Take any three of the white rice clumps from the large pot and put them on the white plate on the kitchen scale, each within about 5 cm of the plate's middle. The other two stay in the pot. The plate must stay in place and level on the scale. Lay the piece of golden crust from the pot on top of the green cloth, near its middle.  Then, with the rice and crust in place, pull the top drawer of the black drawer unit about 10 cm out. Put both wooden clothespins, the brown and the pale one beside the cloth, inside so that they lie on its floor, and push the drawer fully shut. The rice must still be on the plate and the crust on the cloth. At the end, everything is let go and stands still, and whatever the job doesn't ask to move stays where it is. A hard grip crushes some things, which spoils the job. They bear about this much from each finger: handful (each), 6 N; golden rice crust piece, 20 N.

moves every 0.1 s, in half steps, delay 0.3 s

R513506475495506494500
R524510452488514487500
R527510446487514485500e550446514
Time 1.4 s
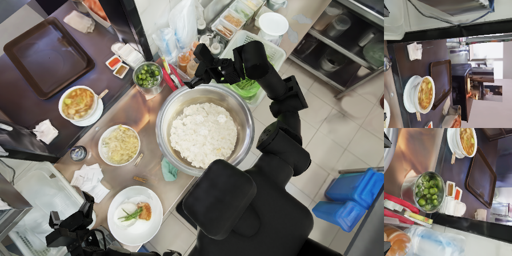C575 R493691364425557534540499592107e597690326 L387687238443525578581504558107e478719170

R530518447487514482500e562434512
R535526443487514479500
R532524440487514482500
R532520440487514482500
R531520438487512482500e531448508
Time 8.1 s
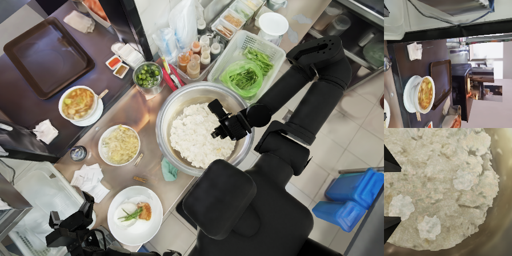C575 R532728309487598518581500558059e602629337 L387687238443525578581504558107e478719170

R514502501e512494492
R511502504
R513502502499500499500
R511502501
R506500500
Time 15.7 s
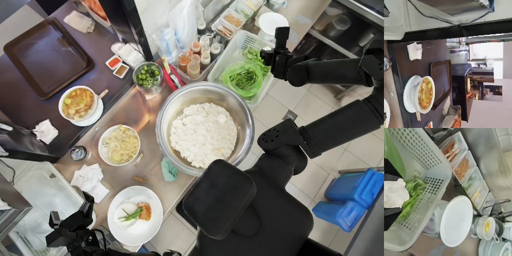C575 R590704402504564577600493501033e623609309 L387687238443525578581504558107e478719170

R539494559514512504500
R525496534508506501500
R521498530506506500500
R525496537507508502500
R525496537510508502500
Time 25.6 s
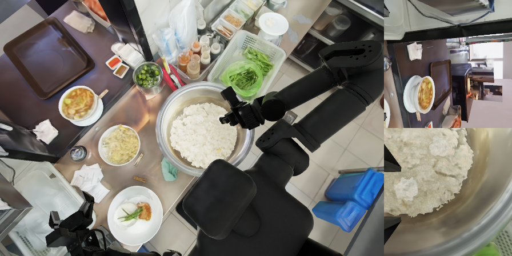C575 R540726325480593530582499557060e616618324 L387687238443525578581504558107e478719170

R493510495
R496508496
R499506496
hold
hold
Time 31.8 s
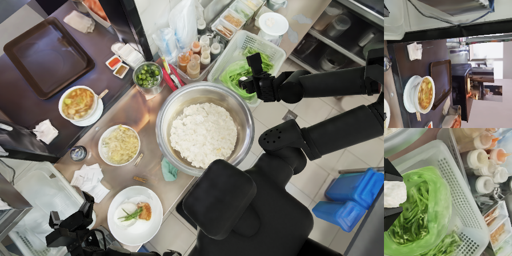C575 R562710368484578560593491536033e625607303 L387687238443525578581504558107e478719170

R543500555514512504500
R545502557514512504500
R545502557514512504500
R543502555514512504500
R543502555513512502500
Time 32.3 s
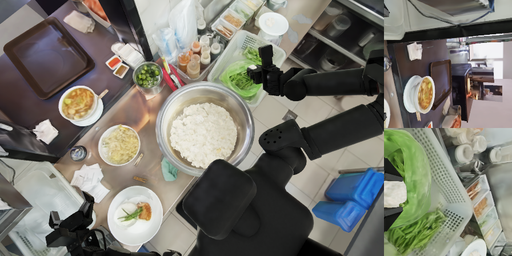C575 R573710382488569571596490525033e627610304 L387687238443525578581504558107e478719170

R543502555513512502500
R545500557515512502500
R546502555515510502500
R545502554514510504500
R543502555514512504500
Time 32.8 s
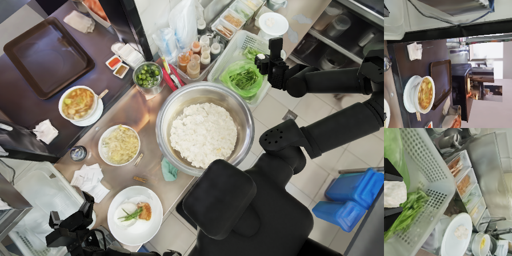C575 R584709397495559581599491513033e628616308 L387687238443525578581504558107e478719170

R543502555513512502500
R543502555513510502500
R545500557514510504500
R545502557515512502500
R543502555515512502500
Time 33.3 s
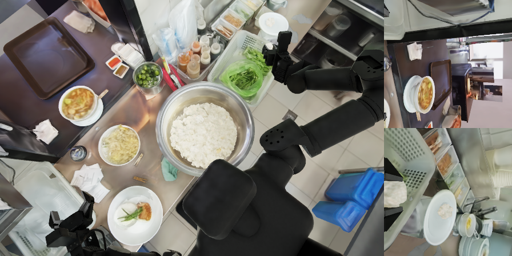C575 R595708412501548588600493503033e628623313 L387687238443525578581504558107e478719170

R541502555514512504500
R542502556514512504500
R539506559514510504500
R536510559514510501500
R532512560511510501500
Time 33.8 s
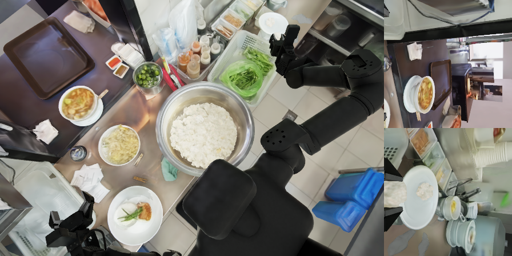C575 R606708426510536593600497491033e626632319 L387687238443525578581504558107e478719170

R527516561508508501500
R526516563506504500500
R520520562
R519522564
R514526565
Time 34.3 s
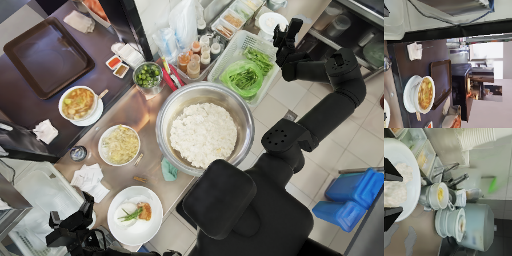C575 R613710441516528595599500484033e621643326 L387687238443525578581504558107e478719170

R507528547
R502532530
R503524513499500499509
R501512501499500499509
R504502499500500500506
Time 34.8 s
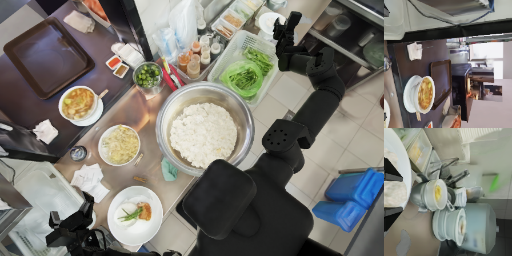C575 R617717456516527595599501483033e613654333 L387687238443525578581504558107e478719170

R504502499
hold
hold
hold
R497488479
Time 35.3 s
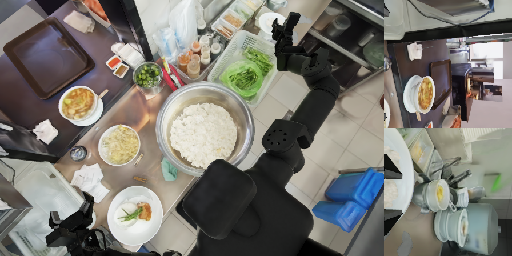C575 R617719456516527595599500483041e612654333 L387687238443525578581504558107e478719170

R494474460
R489466454500498500505
R482464455500498500505
R476462460500500500508
R473460463500500503506
R467458468500498503508
R466456471501498501506
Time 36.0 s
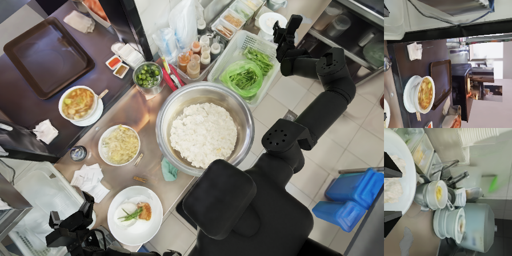C575 R614711445517527595599499483048e619645328 L387687238443525578581504558107e478719170

R465458472501500501508
R465458472500500500506
R475474484
R489490496
R494500500
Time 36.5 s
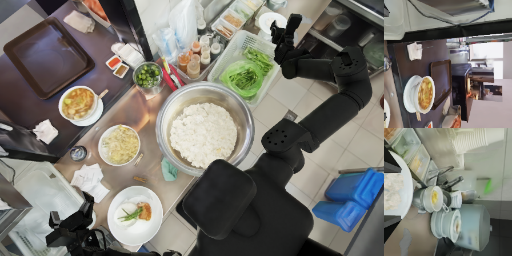C575 R607701437517527595599499483059e624638323 L387687238443525578581504558107e478719170

R494500500
R496500498
R496500498
hold
hold
hold
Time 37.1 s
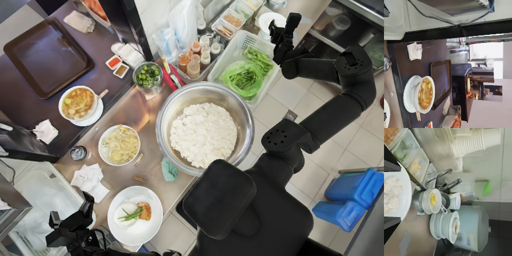C575 R606700436516527595599499484060e625635321 L387687238443525578581504558107e478719170

hold
R480502478495492497500
R462506457488486495500
R454506448485484492500
R454504448485484492500
R454506448486484493500
R454506448486484493500
R454508445485484492500
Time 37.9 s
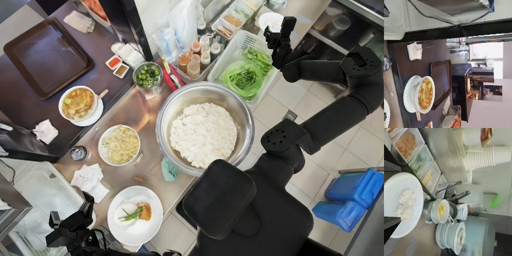C575 R596701426507536593600493495060e626629318 L387687238443525578581504558107e478719170

R454504445485484492500
R452506446485484492500
R452504449486484493500
R454506448486484493500
R452506446485484492500
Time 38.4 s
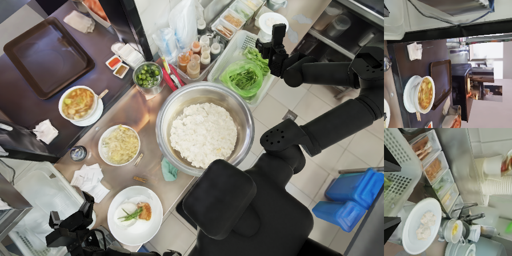C575 R584703412497548587598486511060e627622313 L387687238443525578581504558107e478719170

R452506446485484492500
R451504447486484493500
R452506446486482493500
R452506446485482492500
R452506446485484492500
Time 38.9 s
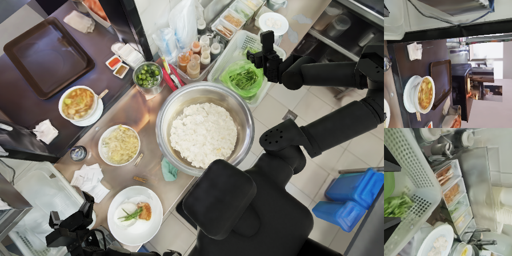C575 R572705398489560579595482527060e626616310 L387687238443525578581504558107e478719170

R451504447486484493500
R452506446486484493500
R452506446485484492500
R451506447485484492500
R449504449486482493500
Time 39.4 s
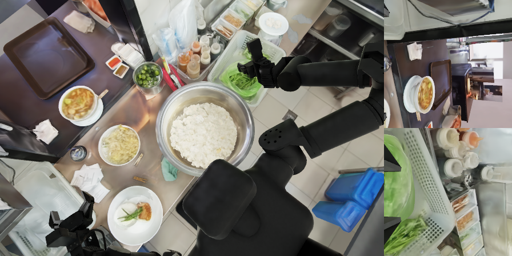C575 R560707384482571568588480544060e624612309 L387687238443525578581504558107e478719170

R450506446486482493500
R451506445486484493500
R450508446483484493500
R450508446483482493500
R448510447486482493500
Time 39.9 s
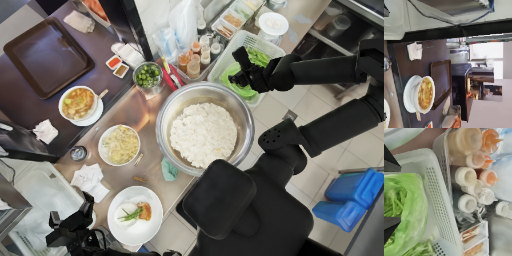C575 R548709370479581555579481559060e622611312 L387687238443525578581504558107e478719170

R450512446486484493500
R451516445483482493500
R451518447483482493500
R451522450486484493500
R452524449486484493500
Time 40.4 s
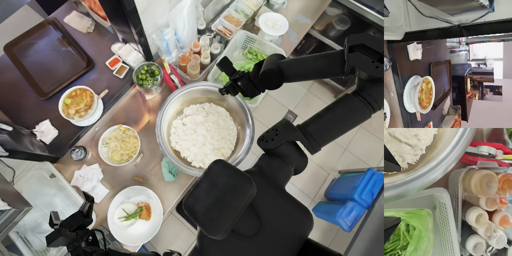C575 R536712355477589539567485573060e617616321 L387687238443525578581504558107e478719170

R454528448483484493500
R453530450485486495500
R452534449486488496500
R454536448486488496500
R470522466489492499500
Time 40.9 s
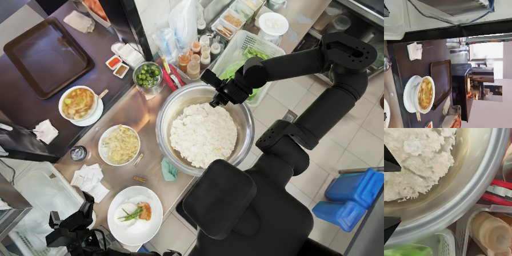C575 R525718343480595525555490583060e611633332 L387687238443525578581504558107e478719170

R468520470489494502500
R473522476492494497500
R468526467489492499500
R480512483493496501500
R485510486494496500500
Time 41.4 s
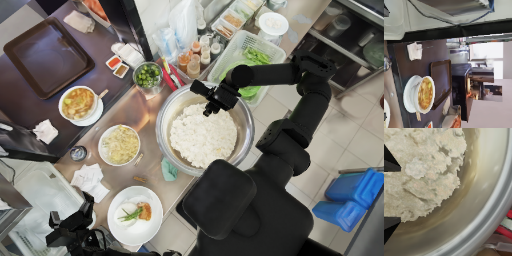C575 R518725333483597515547495588060e605661336 L387687238443525578581504558107e478719170

R487512485496496498500e481502509
R485514484496496498500e482496510
R491508492
R491508492497498500500
R491508492496498498500
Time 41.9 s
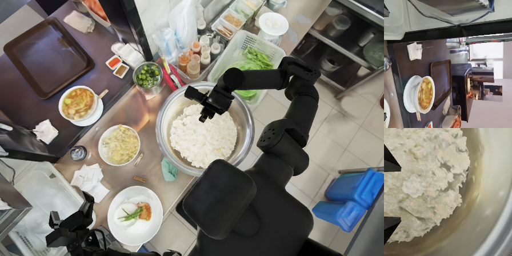C575 R514728329483598510544498590060e600670337 L387687238443525578581504558107e478719170

R492508494
R492508491497498500500e490492506
R493508493e491486508
hold
hold
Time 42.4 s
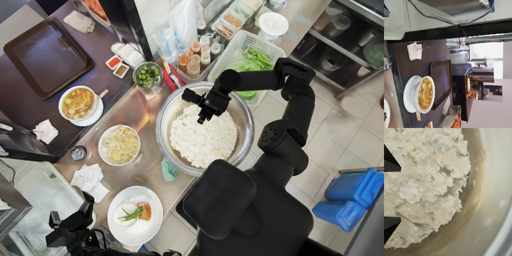C575 R512731327483598508542500591060e597671338 L387687238443525578581504558107e478719170

hold
hold
R497522500
R494546502
R496560501497498497495
R497562500497498497495
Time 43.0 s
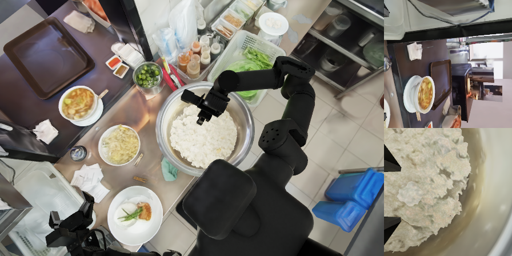C575 R511732327483598509542499591060e596671338 L387687238443525578581504558107e478719170

R496548498497500500495
R497536497
R500520500499500499495
R503508497499500499495
R501502499499500499495
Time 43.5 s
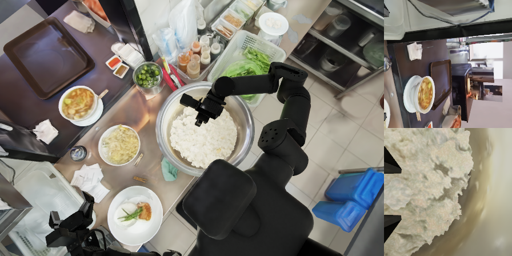C575 R509744328483598508541500591055e594676337 L387687238443525578581504558107e478719170

R501502499499500499495
R500502500500502500495
R500502500500502500495
R501500499500500500495
R500500500500500500495
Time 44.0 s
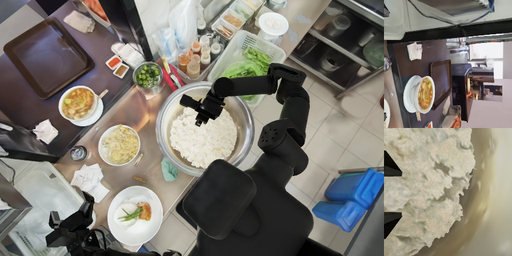C575 R509745328484598507541500591047e594677337 L387687238443525578581504558107e478719170

R500500500500500500495
R500500500500500500495
R500500500500500500495
R500500500500500500495
R500500500500500500495
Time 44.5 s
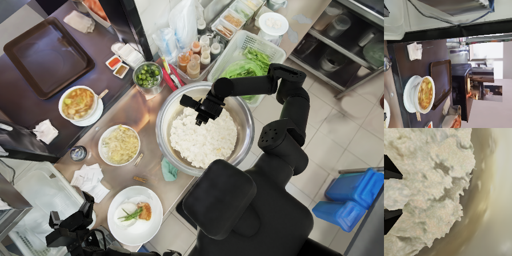C575 R510746328484598507541500591039e594677337 L387687238443525578581504558107e478719170

hold
hold
hold
hold
hold
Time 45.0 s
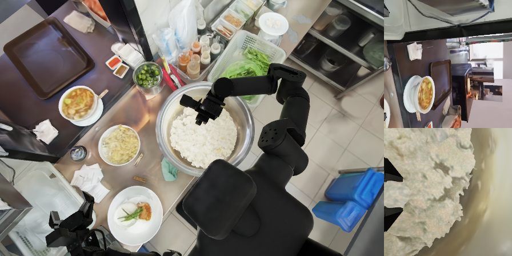C575 R510746328484598507541500591033e594676337 L387687238443525578581504558107e478719170

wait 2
R500466500
R501432501
R499416511
R501416513
R505416514e508444515
R507416517e509442513
R509416522
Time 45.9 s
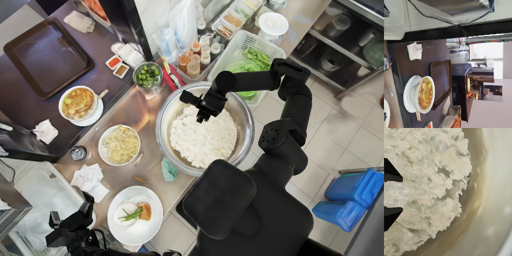C575 R511731328485599506541501591033e595670339 L387687238443525578581504558107e478719170

R509418519
R503450513
R498482510
hold
hold
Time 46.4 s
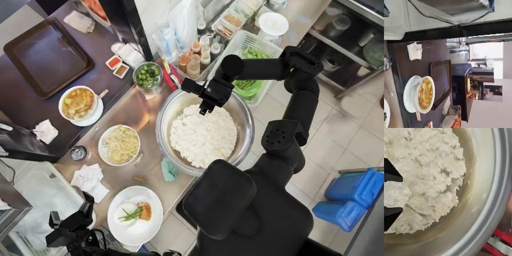C575 R513712331484598507541500591033e598659341 L387687238443525578581504558107e478719170

hold
R519500521505508503500
R538498543514514507500
R552496553517518507500
R552498550517518507500
R553500552518516505500
R555500550515516505500
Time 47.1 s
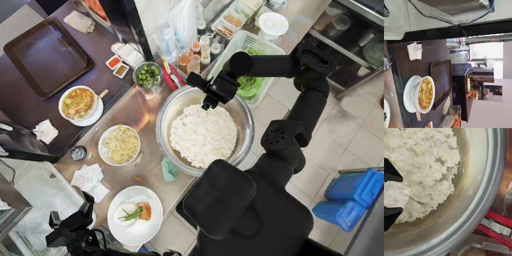C575 R518712338480597515549496587033e605650337 L387687238443525578581504558107e478719170

R554500549515518505500
R552498550515518505500
R552500547515516505500
R552498550515516505500
R552498547514518507500
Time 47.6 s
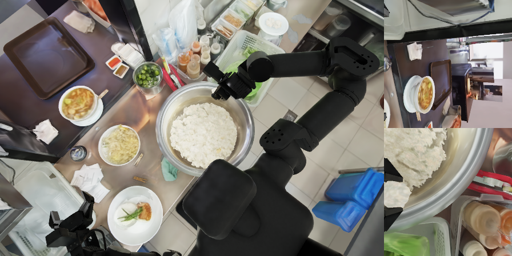C575 R530711352477592533562488577033e618631326 L387687238443525578581504558107e478719170

R551498549515518508500
R551500546515516508500
R550500547514518507500
R550500547514518507500
R549500550515516508500
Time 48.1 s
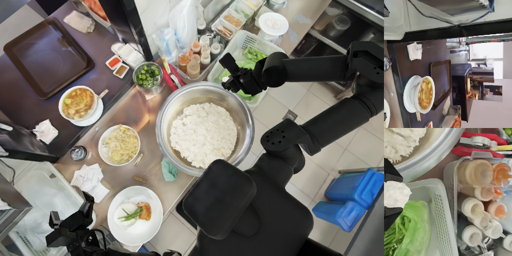C575 R543711366477584549574482565033e625622316 L387687238443525578581504558107e478719170

R552500550515518508500
R551500549514518509500
R551500549514518509500
R552500550514518507500e503496492
R551500549514518507500e502500496
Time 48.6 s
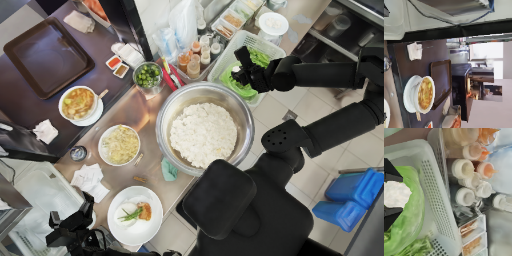C575 R554710379479575563584481550033e628620310 L387687238443525578581504558107e478719170

R552502547514518507500
R551502549515518508500
R549500550515516508500
R551502549514516507500
R549500550515518508500
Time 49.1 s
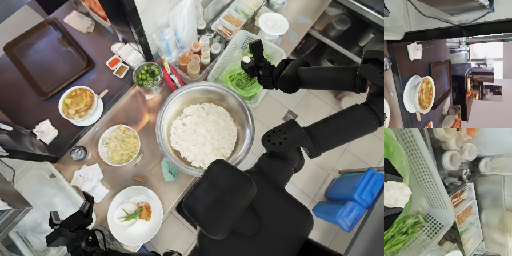C575 R567709392486563576593482533033e630622309 L387687238443525578581504558107e478719170

R548500548515518508500
R548502548515516508500
R547500550515516508500
R547502550514516507500
R547500550515516508500
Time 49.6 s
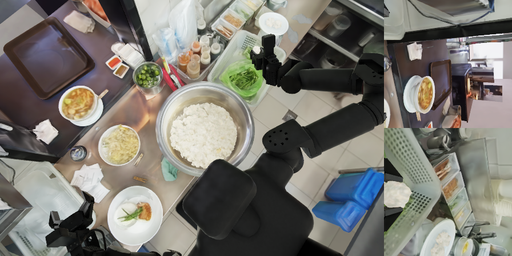C575 R579708405494551586598485516033e630627311 L387687238443525578581504558107e478719170

R548500548515518508500
R547502550515518508500
R545502551515516508500
R544504552515516508500
R541506555515518508500
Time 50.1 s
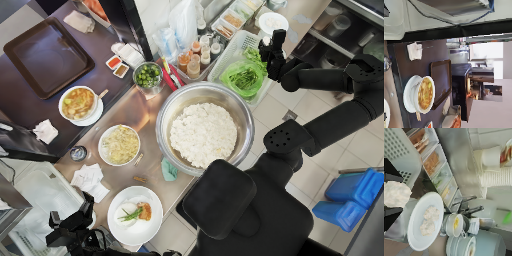C575 R591708417503540592600491500033e629633315 L387687238443525578581504558107e478719170

R532512557512514508500
R528514558510510505500
R526516560506504500500
R522520561
R520522562
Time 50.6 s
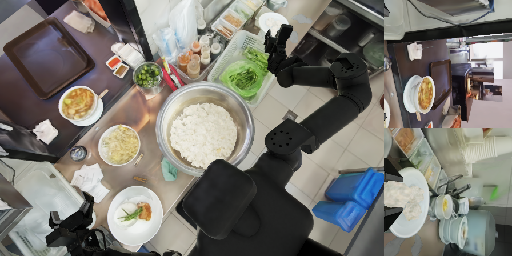C575 R602710433515528595599500484033e624643323 L387687238443525578581504558107e478719170

R513524563
R507528547
R502534530
R502522511500500500509
R501508501500500500509
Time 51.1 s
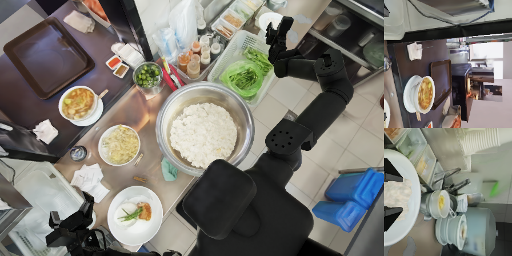C575 R606716448515527595599500484033e617650330 L387687238443525578581504558107e478719170

R503500500500500500507
hold
hold
hold
hold
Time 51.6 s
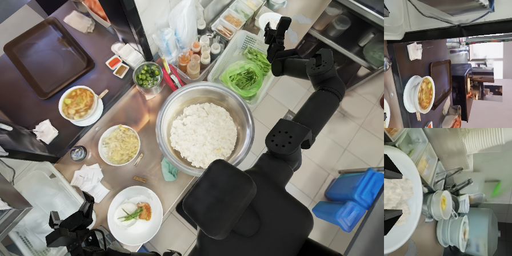C575 R606718450515527595599500484042e615652332 L387687238443525578581504558107e478719170

R498486480
R495474459
R493462456501500501505
R490456458501500501505
R492448467501500501510
R493446474500500503508
R496440480501500501511e520456474
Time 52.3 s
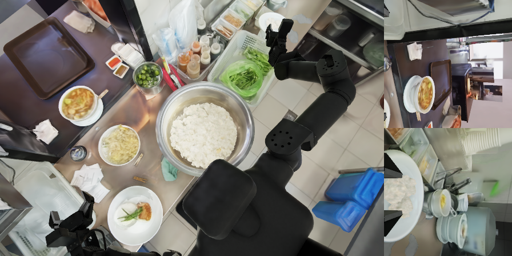C575 R606712441516527595599499484046e620646327 L387687238443525578581504558107e478719170

R497438484501500501508e516456475
R499466490500500500505
R497488497
R494500500
R494500500
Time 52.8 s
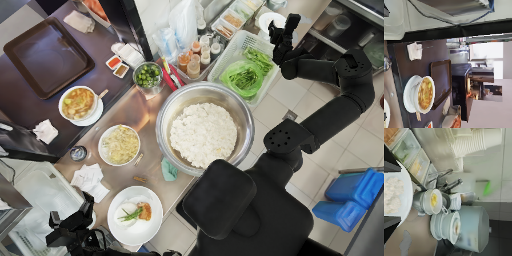C575 R606699436516527595599500483060e625638321 L387687238443525578581504558107e478719170

R497500500
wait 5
L528506510496512501500
L554512522491522502500
L565516525488526505495
L568516525488528505495
L568518525490528504493
L568518525490528504500e505482448
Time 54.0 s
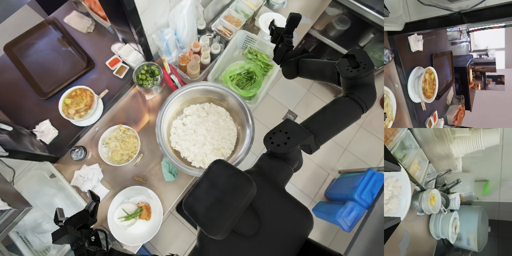C575 R606699436516527595599500483060e626637321 L396689242452527584588508548106e479718165

L568520525489528502495e498480449
L564520521487526503500
L568516525488528505495
L568516525488528505500
L568518525490528504495
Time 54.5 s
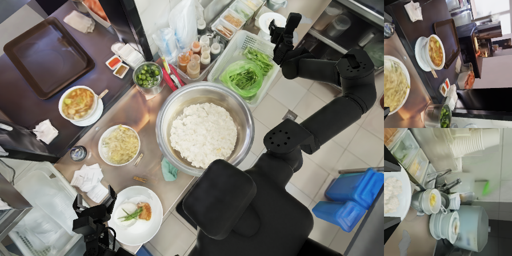C575 R606699436516527595599500483060e626637321 L412693248473534590596514524097e480715154

L569516524490528504500
L569516524490528504495
L569516527488528505500
L568516525488528505495
L569514524490528504500
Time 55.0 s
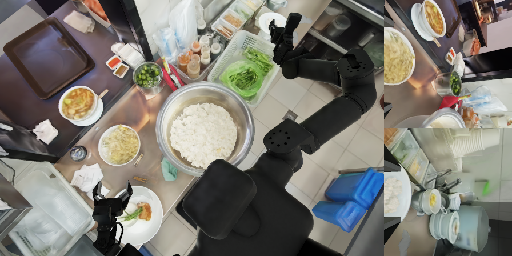C575 R605699436516527595599500483060e626637321 L428696254492541591598518501091e477711148

L567514524490528504495
L568514525490530504500
L568512525491530505495
L568512525490528506500
L567512524490528506495
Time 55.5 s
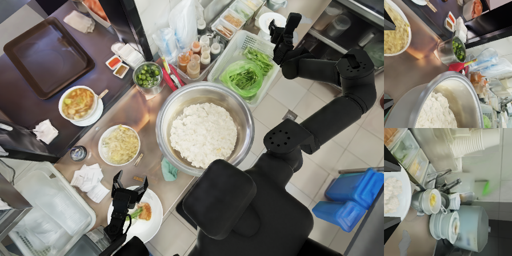C575 R605699436516527595599500483060e626637321 L446701261515551585594520472083e468706146

L565510525491528505500
L564512524490528504495
L564512524488528505500
L562512525490528506500
L564510527493528507500
